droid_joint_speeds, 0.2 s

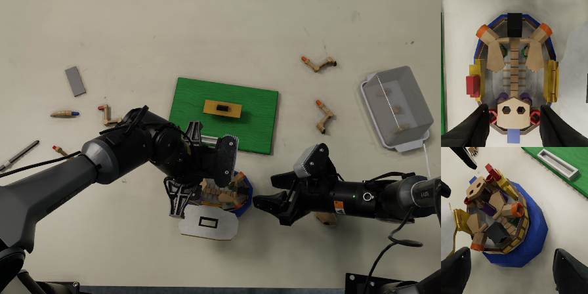R joints 10 102 -15 -71 -58 48, 197 -85 67, 20 83 -53, 65 -51 -56, 69. L joints -43 97 -59 -16 48 68, 211 40 97, -2 -25 -97, -99 17 -2, 41. Camera 7 -7 865, 33 1 -94, 0 -100 -1

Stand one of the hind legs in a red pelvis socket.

[0.00, 0.00, 0.00, 0.00, 0.00, 0.00, 0.31, 0.00, 0.00, 0.01, 0.00, -0.01, 0.01, 0.58]
